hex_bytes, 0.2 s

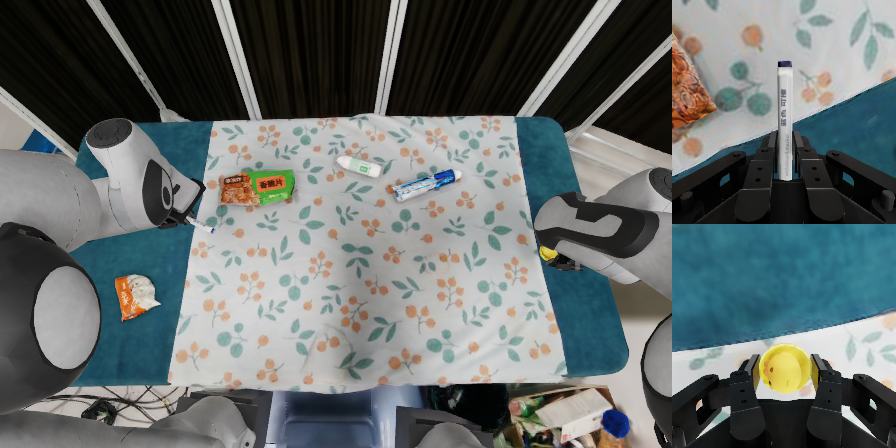R 502 801 250, 2 100 0, -16 1 -99, 44. L -362 799 337, -2 100 -1, -43 -2 -90, 13. Camera 881, 0 93 37, 100 0 0

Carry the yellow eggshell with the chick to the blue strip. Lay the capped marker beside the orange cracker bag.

9657907F9800800800F356D68CB7FA7FF7FF7F5FFF
